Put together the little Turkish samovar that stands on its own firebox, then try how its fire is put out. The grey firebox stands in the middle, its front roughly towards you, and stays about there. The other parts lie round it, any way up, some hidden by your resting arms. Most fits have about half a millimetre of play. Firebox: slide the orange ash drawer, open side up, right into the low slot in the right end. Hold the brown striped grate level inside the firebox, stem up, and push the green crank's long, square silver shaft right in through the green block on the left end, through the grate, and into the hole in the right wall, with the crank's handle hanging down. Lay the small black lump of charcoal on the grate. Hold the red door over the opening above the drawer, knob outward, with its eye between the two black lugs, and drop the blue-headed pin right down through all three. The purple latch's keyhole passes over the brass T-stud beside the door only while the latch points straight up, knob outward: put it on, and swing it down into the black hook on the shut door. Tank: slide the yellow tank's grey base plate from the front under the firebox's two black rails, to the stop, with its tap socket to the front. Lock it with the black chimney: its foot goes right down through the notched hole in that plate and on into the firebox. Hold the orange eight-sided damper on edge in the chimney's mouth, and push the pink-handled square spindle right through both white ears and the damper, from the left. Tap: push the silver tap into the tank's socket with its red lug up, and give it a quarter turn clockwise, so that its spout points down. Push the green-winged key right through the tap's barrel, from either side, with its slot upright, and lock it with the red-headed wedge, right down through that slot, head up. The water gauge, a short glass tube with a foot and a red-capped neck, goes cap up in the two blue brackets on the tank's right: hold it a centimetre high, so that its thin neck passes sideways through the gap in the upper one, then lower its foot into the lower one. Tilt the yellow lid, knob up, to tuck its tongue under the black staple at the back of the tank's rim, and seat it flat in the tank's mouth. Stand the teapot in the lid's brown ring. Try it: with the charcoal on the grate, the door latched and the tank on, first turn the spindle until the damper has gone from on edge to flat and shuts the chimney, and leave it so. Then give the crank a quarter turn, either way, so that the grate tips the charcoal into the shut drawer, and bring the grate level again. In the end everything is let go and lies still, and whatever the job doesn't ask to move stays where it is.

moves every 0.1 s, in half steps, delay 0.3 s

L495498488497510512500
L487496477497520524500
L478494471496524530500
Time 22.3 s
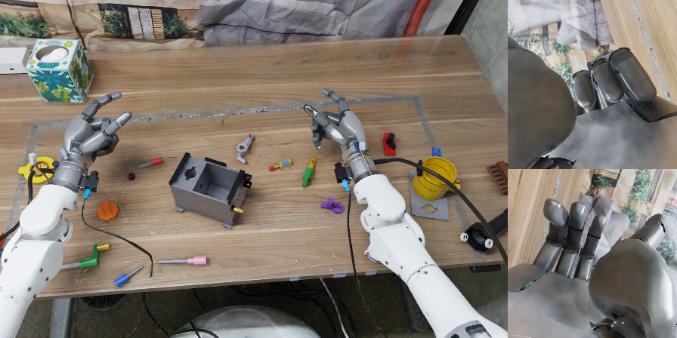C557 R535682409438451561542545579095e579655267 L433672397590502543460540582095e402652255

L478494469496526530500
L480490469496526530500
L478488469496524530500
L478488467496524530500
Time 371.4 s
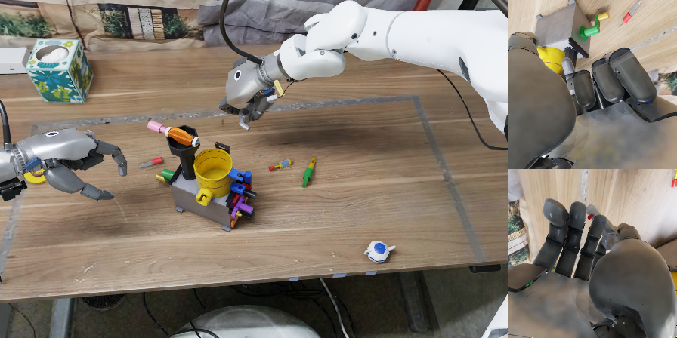C557 R499678399493598483412502548024e571574321 L437669351539592494534492594039e377626248

R489448477504496502490 L522502497511504491500
R490446463502494502490 L528502498517506489500
R489434455500492502490 L536504494519508485500
R492454473 L522502497511504491500
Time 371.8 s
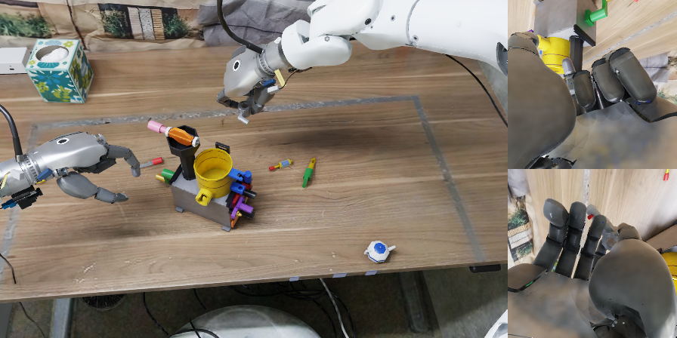C557 R498668395492598484412501548024e576568319 L442670350545589501536481591039e380630247

R488460467502494504490 L508498501
R485458451502492504490 L500496502
R484450441502490504490
R488464463502494502490
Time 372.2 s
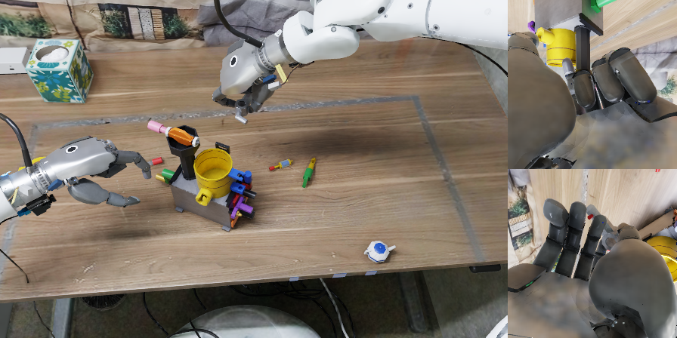C557 R496659388491598483410500544024e581562316 L447671350551586508537470588039e383635248

R486472461502496502490
R481474447502496502490e529494482
R476470430500494502490e533494478
R481476455500494504490
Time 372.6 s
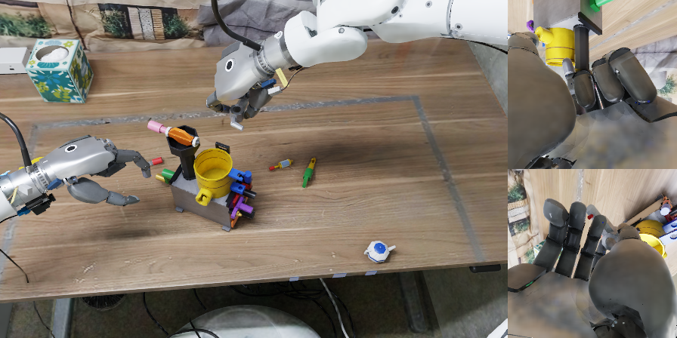C557 R494652378490598484409498540024e586558311 L447670350551586508537470588039e383635248

R477482454
R476490442502498502490
R471492424502494502490
R481494451
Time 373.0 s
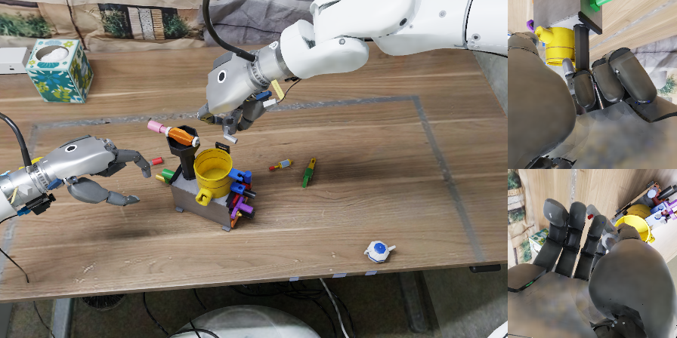C557 R491649368489598483408496538024e591557308 L447670350551586508537470588039e383635248

R483502455
R477508446
R469514426
R479508451
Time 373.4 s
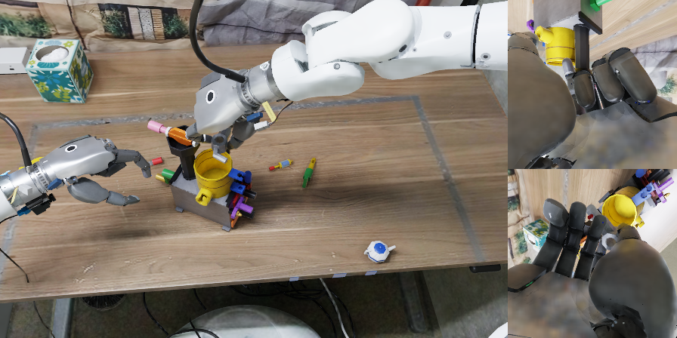C557 R487648358489598483407495536024e593556306 L447670350551586508537470588039e383635248

R481518455502502500490e500514506
R475530450e493520514
R466540428500502498490
R477526452
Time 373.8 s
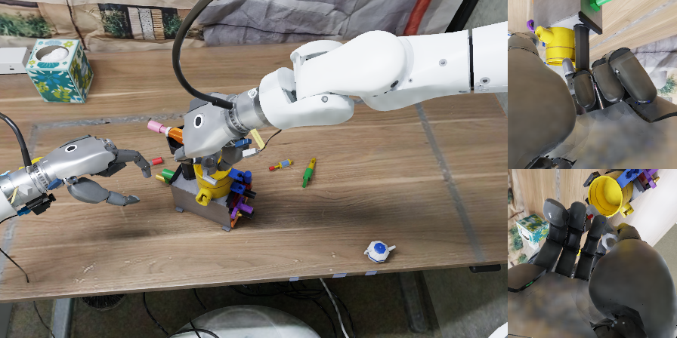C557 R483650349489598486408495538024e593557307 L447670350551586508537470588039e383635248

R475532458500500498490
R472546464502504498490
R467562448500504498490
R479544459
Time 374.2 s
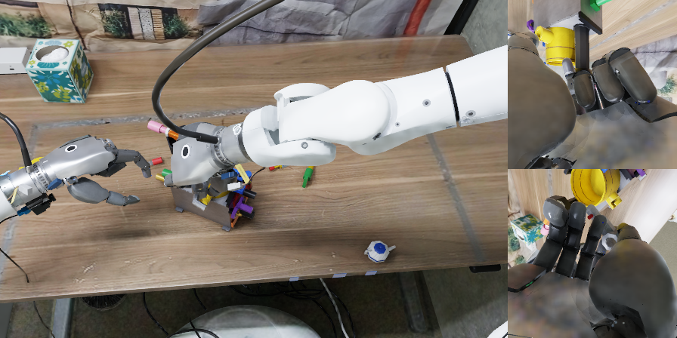C557 R478656340489599487409495540024e590560310 L447670350551586508537470588039e383635248

R482548469
R477558481
R473574476e460560530
R483550481e475544518
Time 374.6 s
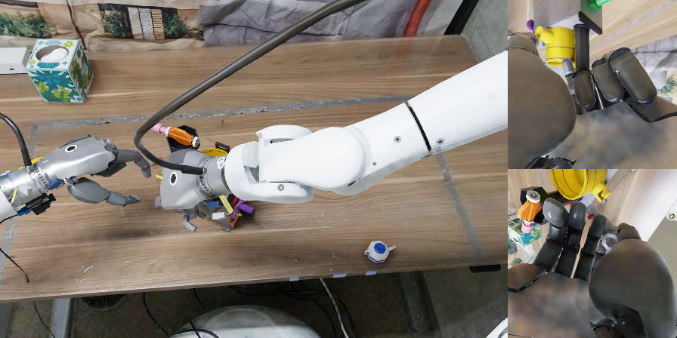C557 R473665334489599488409495542024e583566315 L447670350551586508537470588039e383635248

R487548489
R484548503
R486554501
R488546499
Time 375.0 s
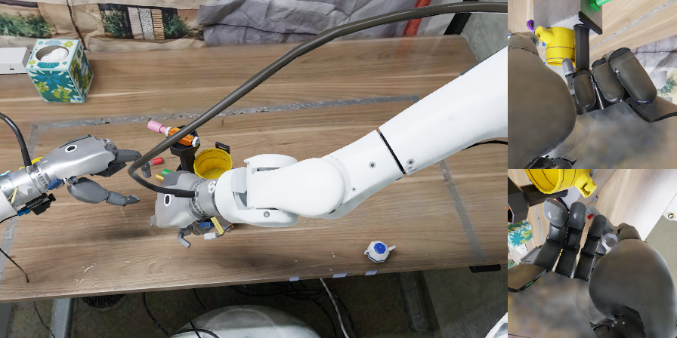C557 R470676332489599488409495542024e578573319 L447670350551586508537470588039e383635248

R490536499
R492522498
R498512506
R501504512
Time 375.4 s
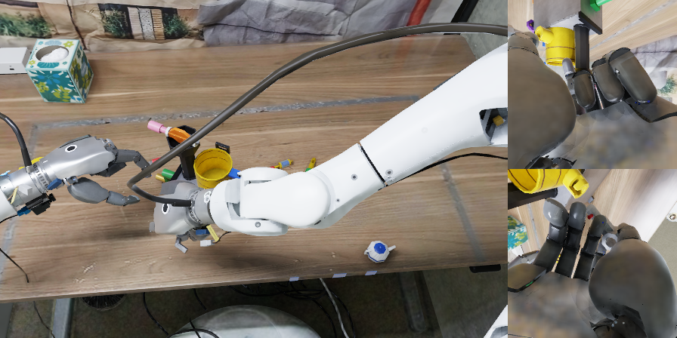C557 R468684333490599487409496542024e575578321 L447670350551586508537470588039e383635248

R503504514
R503504514
R503502516
R505502516
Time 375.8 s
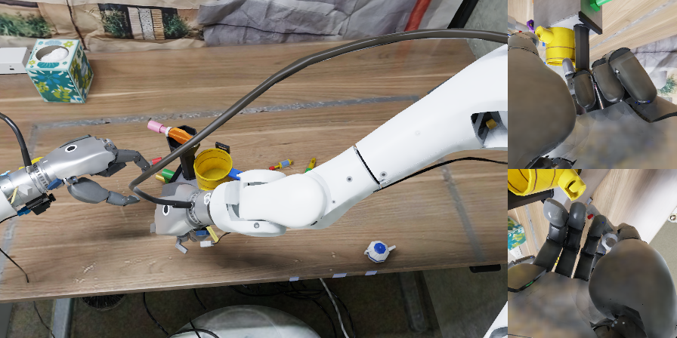C557 R468686334490599487409496542024e574580321 L447670350551586508537470588039e383635248

R505502514
R501500508
R500498504
hold
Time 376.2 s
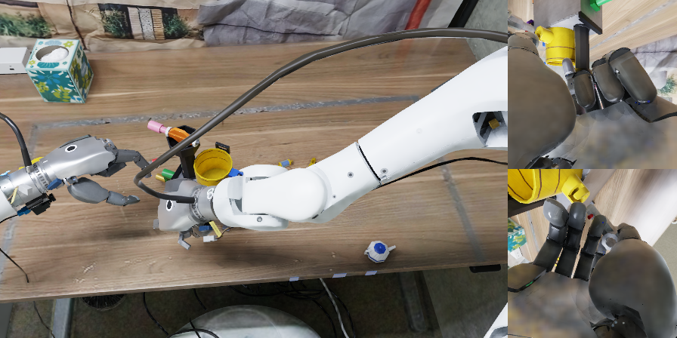C557 R469687337490599487409496542024e575580321 L447670350551586508537470588039e383635248

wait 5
R498498500500504498490
R496496500
R494496496
R496500494
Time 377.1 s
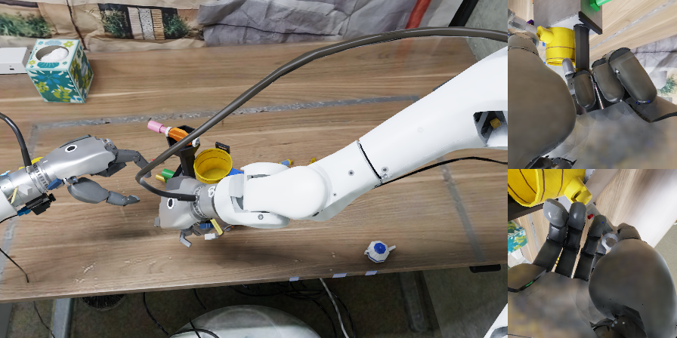C557 R470687338490599487410497543024e575580321 L447670350551586508537470588039e383635248

R500502496
R500502496
hold
R500500496
